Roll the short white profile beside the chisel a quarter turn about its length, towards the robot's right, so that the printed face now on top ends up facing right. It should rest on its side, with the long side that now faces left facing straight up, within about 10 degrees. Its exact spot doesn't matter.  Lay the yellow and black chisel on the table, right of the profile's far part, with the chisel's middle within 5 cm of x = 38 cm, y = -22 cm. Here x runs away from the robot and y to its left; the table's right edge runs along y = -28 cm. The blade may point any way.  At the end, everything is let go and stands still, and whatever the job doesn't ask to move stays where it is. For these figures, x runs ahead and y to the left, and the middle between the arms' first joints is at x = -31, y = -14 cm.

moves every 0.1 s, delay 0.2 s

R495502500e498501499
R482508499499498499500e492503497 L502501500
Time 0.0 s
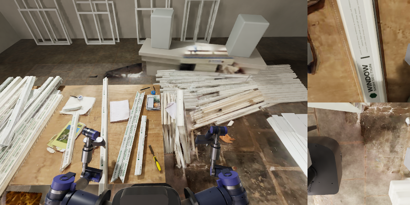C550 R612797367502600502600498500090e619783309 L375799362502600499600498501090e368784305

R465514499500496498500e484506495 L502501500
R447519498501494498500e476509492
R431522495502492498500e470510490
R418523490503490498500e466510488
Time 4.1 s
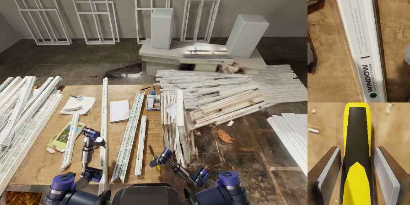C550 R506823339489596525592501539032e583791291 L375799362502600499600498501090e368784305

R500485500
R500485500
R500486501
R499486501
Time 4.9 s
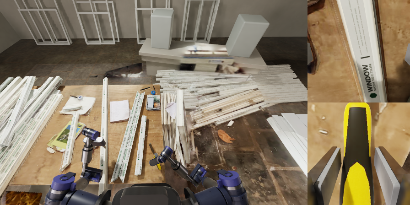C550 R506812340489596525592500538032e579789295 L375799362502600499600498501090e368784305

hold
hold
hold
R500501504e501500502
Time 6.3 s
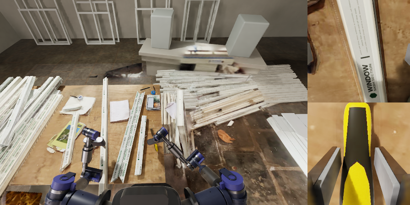C550 R504818391496596527598498522032e574774323 L375799362502600499600498501090e368784305

R512493558501508502490e496471530
R511492547501507502490e497476523
R508493535500505501490e496480518
R504495520500503501490e498487511
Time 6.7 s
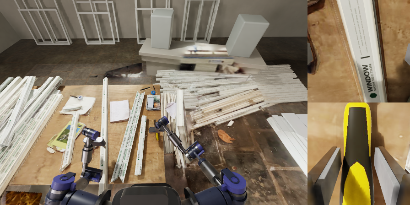C550 R509817416498596527599500510032e572763335 L375799362502600499600498501090e368784305

R502497508e500495504
R501499502
hold
hold
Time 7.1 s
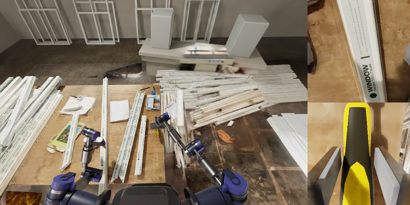C550 R510816421498596527600500508032e571759339 L375799362502600499600498501090e368784305

hold
R500505500
R500510500
R500513500
R500513500
R500513500
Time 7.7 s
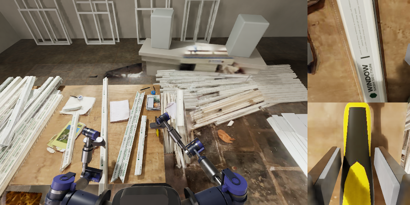C550 R510817422497596528600501507032e571759339 L375799362502600499600498501090e368784305

R500513500
R500507499500500500539e495503494
R500502499500500500539e495502496
R499501499500500500524
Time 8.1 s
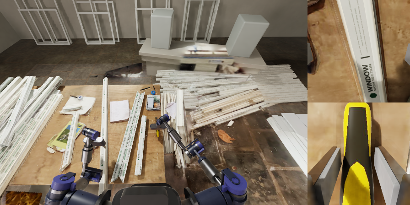C550 R511822422497596528600501507039e571761338 L375799362502600499600498501090e368784305

hold
hold
hold
hold
